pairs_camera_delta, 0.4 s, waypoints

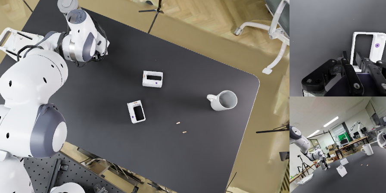R -240 -216 1011, 0 19 98, -22 -96 19, 25. Camera 964, 0 -20 -98

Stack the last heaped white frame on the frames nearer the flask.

position x=+0 y=-3 z=+0 rotation rx=+0.2 ry=-0.3 rz=+0.1 grip=+1
